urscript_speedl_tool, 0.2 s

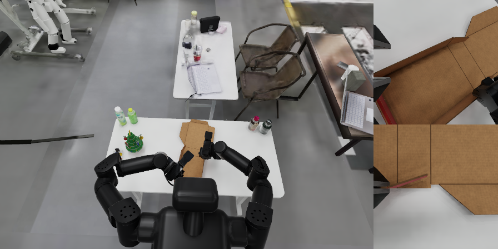R 142 1328 602, 3 99 17, 98 0 -19, 3. L -39 1211 465, 3 92 39, 76 23 -61, 40. Camera 1376, 1 84 55, 100 -1 0

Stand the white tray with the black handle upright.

speedl(in_tool([-0.016, 0.020, -0.003, -0.05, 0.00, 0.32]), a=5) # right
rq_move(255) # right
speedl(in_tool([-0.097, -0.108, -0.010, -0.01, -0.04, -0.26]), a=5) # left
rq_move(159) # left
